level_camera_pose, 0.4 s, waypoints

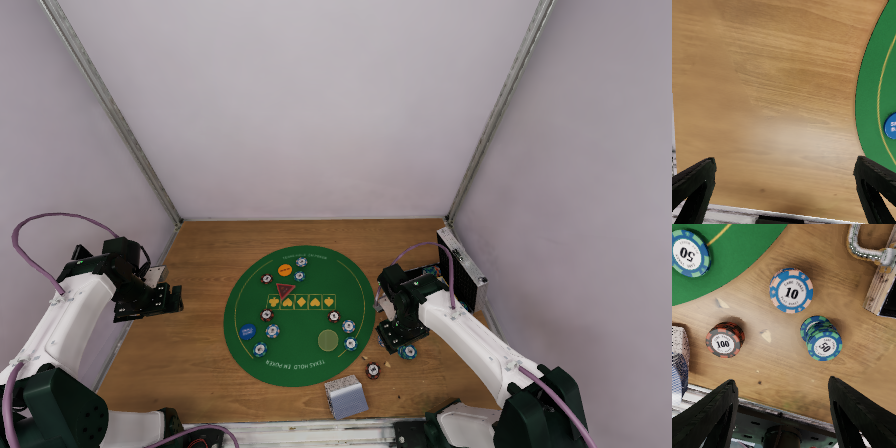R 168 704 260, 0 100 -1, 91 0 42, 57. L -444 659 317, -3 99 16, 98 0 20, 88. Camera 817, 1 72 69, 100 -1 0
R542676315500600499591500542057 L389665329497599516598500520088

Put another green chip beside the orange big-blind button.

done
